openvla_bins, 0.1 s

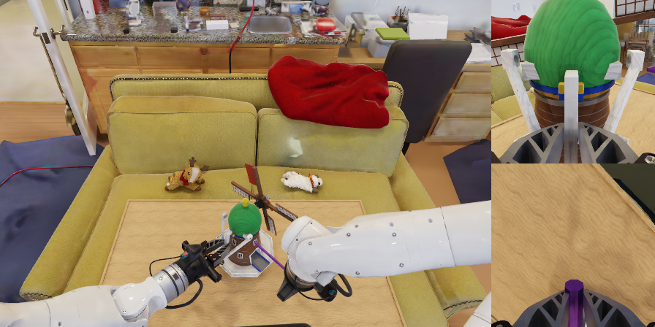R 125 283 805, 4 49 87, -69 64 -33, 12. L -58 231 923, 71 -35 61, 69 50 -52, 9. Camera 979, 2 -74 -68

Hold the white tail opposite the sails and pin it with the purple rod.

128 128 128 128 128 128 0 128 128 130 128 127 127 0
